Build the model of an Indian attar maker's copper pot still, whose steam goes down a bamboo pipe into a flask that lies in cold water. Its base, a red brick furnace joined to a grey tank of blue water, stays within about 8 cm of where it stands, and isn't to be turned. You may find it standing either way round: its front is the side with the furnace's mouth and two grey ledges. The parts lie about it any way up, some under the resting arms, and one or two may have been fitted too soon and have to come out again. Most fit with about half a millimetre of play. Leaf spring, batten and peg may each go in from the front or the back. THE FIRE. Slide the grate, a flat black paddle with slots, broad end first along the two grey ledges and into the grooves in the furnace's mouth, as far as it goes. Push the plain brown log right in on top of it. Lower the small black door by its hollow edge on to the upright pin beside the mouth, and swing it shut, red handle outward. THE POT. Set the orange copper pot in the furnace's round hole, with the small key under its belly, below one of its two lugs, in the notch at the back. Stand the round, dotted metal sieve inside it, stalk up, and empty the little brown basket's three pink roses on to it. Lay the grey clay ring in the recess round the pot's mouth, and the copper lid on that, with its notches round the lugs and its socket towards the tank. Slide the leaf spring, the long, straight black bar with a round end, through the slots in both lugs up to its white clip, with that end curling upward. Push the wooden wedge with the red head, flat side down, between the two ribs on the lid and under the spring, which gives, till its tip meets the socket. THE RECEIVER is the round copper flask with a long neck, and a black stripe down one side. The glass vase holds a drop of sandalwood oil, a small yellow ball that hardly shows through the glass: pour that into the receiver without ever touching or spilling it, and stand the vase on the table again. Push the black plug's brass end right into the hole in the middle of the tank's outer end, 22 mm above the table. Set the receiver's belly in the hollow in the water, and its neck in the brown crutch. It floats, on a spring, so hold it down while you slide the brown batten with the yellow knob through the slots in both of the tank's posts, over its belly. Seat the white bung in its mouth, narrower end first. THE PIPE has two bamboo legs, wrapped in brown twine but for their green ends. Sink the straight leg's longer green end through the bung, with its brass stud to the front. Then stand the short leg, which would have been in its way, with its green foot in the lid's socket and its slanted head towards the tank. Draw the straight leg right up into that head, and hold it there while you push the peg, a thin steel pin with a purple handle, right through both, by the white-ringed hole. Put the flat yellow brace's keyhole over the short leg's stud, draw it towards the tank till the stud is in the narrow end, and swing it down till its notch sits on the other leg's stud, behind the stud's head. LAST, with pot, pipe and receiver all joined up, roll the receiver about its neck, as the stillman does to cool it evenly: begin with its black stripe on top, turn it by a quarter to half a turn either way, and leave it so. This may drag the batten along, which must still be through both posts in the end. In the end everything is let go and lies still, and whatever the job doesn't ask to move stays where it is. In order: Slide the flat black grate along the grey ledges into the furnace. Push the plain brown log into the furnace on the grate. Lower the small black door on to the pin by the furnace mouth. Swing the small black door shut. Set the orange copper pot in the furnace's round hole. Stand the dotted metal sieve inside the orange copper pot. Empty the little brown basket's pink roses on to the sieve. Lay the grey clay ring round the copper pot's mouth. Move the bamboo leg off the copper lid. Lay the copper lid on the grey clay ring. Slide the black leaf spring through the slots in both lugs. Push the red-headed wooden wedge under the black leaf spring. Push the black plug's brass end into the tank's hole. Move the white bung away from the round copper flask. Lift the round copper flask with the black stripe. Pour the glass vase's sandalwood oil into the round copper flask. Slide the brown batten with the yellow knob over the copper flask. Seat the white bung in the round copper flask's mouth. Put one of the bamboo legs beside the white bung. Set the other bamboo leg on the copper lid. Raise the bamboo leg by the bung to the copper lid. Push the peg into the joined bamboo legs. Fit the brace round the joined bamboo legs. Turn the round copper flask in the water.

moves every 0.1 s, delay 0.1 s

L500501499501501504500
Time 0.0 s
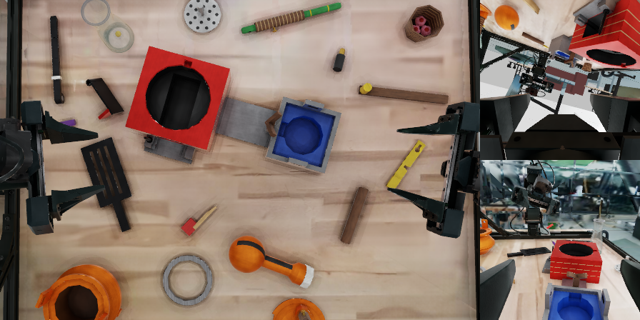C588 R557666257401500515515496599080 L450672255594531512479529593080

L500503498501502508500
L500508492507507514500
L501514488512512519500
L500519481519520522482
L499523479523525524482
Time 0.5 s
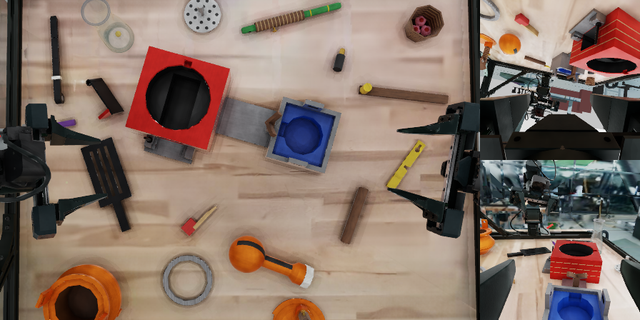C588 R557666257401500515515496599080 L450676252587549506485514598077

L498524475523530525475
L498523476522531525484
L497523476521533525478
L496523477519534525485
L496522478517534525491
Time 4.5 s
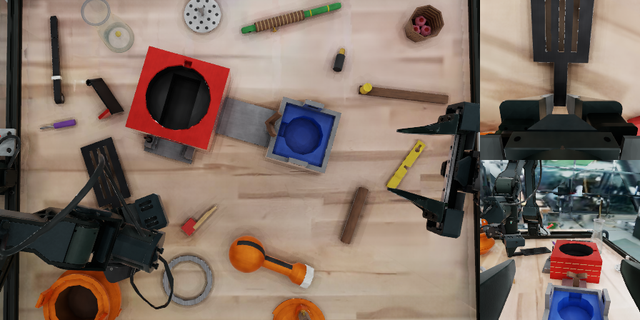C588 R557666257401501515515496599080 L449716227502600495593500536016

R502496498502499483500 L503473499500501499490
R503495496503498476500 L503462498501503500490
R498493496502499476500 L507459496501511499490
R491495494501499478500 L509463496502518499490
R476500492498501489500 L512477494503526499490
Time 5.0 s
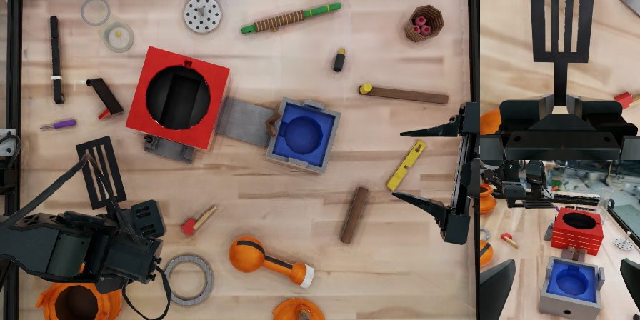C588 R557664255406532514510488599080 L450702226501600495596501527016

R465505489496502499500 L513489492503530499490
R460510489493503508500 L514506491503529500490
R462511490491503512500 L514516492502526500490
R458516490491505508500 L510525495502518500490
R453517489491506504500 L507529497501511499490
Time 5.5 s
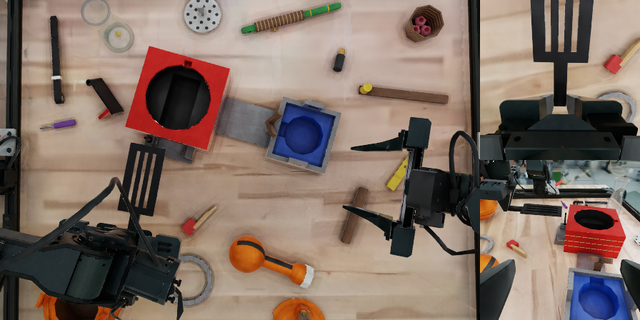C588 R539669250406532514514497599080 L456702222499600499598501480016

R446521488493507497500 L503527499501505500490
R442525486494507492500 L502521500
R444526486496506491500 L502512501
R448526488497506491500 L501507501
R459523490498505492500 L501502499
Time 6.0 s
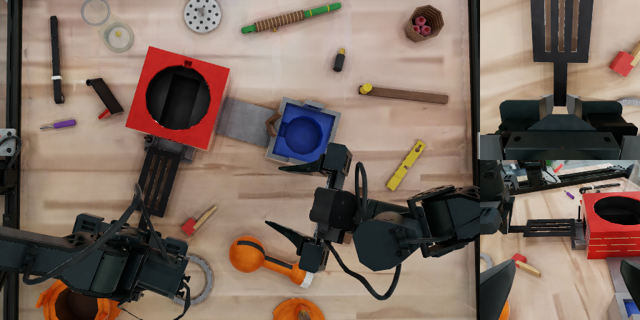C588 R510683242412543521526506596080 L457713222499600500596501474016

R468520493498505494500
R477516494499503496500
R482511495499502497500
R490507498500502497500
R494504498
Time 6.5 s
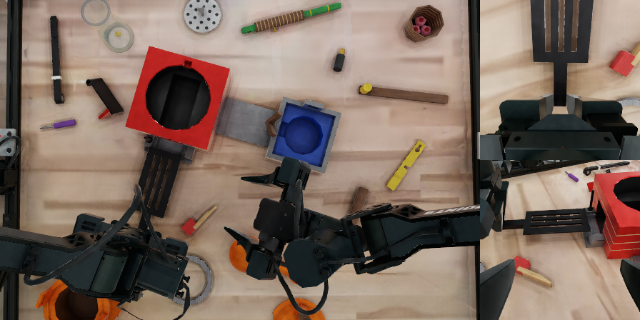C588 R500690239417550525532505595080 L457713222499600500596501473016

R497502500
hold
hold
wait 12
L502501502
L505501503502500500490
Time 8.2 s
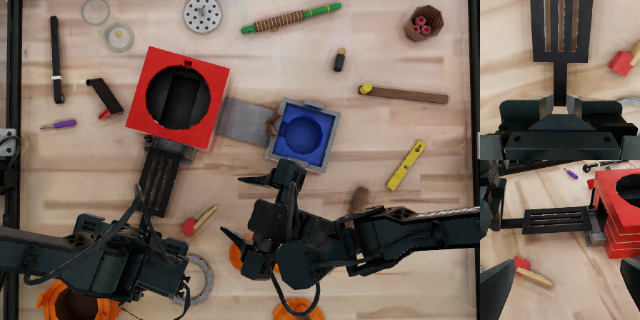C588 R499691239418551526533504594080 L457713222499600500596501474016

L504504502500500500490
L502507501
L500506500498500501490
L499504500
L500503502
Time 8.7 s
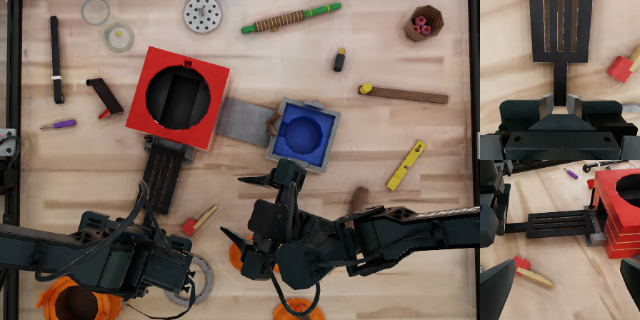C588 R499691239418551526533504594080 L459715223499600500596501474016

L501501504498500500490
L502501506
L502500506498500502490
L501500507
L502500508499500502490
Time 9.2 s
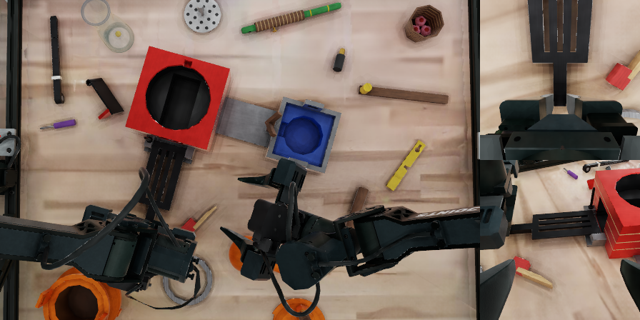C588 R499691239418551526533504594080 L460715225498600498597501474016

L501501505
L501500503498500500490
L501500502498500498490
L500501503499500497490
L500501503
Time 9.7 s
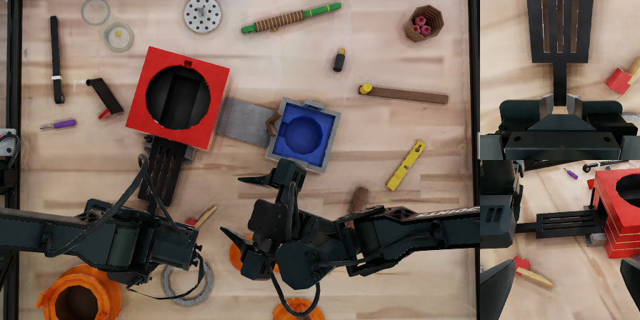C588 R499691239418551526533504594080 L460715227498600494596500473016

L501500504
L502499503500500501490
L501499504
L501500502
hold
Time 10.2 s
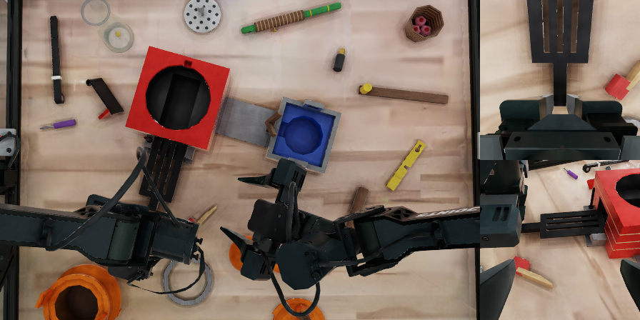C588 R499691239418551526533504594080 L460715229498600495596500473016

hold
hold
L501500506500500501507
L503500512
L506500519
L507500523
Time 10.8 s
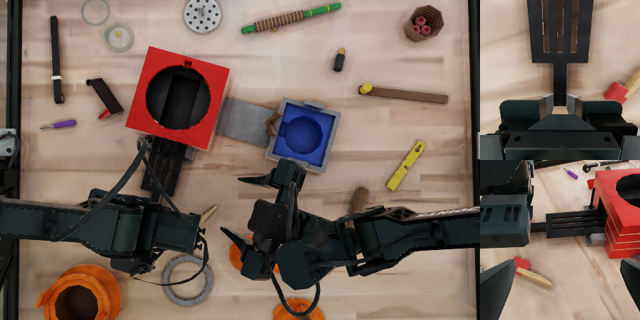C588 R499691239418551526533504594080 L461715232498600495596501474016

L508500526501500500500
L508500526
L508499525
L508500525
L508500525
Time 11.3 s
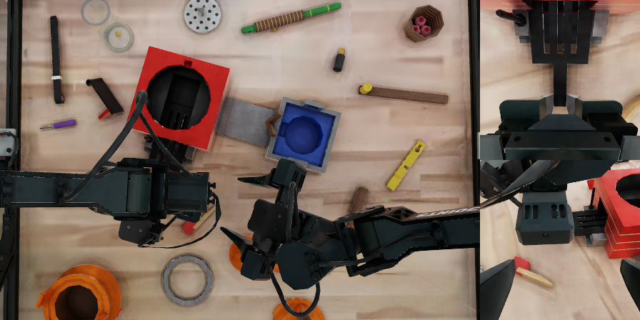C588 R499691239418551526533504594080 L465715244497600495596501473016

L508500525
L507499522
L506499520
L504500514
L503500508
